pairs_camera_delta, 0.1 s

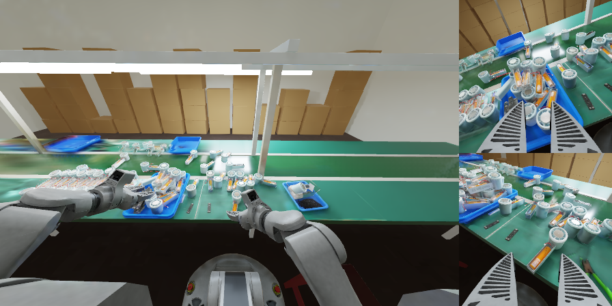R 36 260 617, -35 22 91, 87 -29 40, 86. L -380 177 611, 5 17 98, 93 35 -11, 49. Base. Camera 638, 1 -87 -50

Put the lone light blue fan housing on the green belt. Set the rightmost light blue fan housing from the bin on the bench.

R: rotation rx=+0.0 ry=-0.1 rz=+0.1 grip=-1 | L: position x=+0 y=+0 z=+0 grip=+1 | base forward=+10 left=-2 turn_left=+0.0
